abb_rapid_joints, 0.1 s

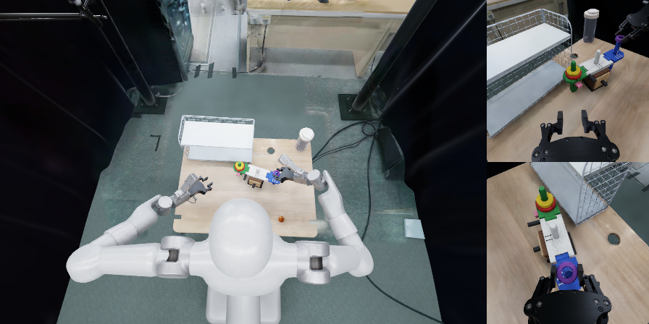R joints 9 48 -21 -103 19 37 44, 430 -163 189, 38 60 -71, 85 -53 0, 35. L joints 8 81 37 -116 -54 -7 -7, 364 195 216, 62 -63 -47, -71 -70 0, 31. Camera -17 -4 1415, 38 2 -92, 3 -100 -1
T_ROB_R: MoveAbsJ [8.6,47.8,-21.1,-102.9,18.7,36.9,44.4], vmax, fine, tool0;
T_ROB_R: g_MoveTo 34.8;
T_ROB_L: MoveAbsJ [8.1,81.3,36.9,-115.6,-54.3,-7.3,-6.6], vmax, fine, tool0;
T_ROB_L: g_MoveTo 31.3;

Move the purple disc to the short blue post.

T_ROB_R: MoveAbsJ [8.5,47.8,-21.2,-102.6,18.6,36.6,44.3], vmax, fine, tool0;
T_ROB_R: g_MoveTo 0.0;
T_ROB_L: g_MoveTo 31.7;
